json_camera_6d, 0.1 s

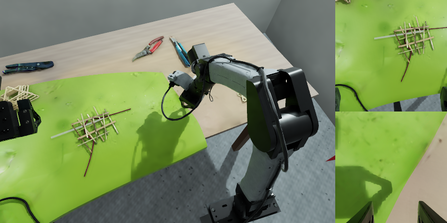R 71 -39 782, -27 35 90, 50 -74 44, 43. L -329 28 445, -12 5 99, 96 -24 13, 98. Camera 717, 0 -49 -87
{"right": {"position": [0.071, -0.039, 0.782], "rotation": [-0.821, -0.570, -0.028, 0.502, -0.745, 0.439], "gripper": 0.043}, "left": {"position": [-0.329, 0.028, 0.445], "rotation": [-0.241, -0.970, 0.022, 0.963, -0.237, 0.125], "gripper": 0.098}}

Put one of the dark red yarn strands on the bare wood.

{"right": {"position": [0.023, -0.052, 0.772], "rotation": [-0.877, -0.457, -0.145, 0.352, -0.819, 0.453], "gripper": 0.037}, "left": {"position": [-0.329, 0.028, 0.445], "rotation": [-0.241, -0.970, 0.021, 0.963, -0.237, 0.125], "gripper": 0.098}}
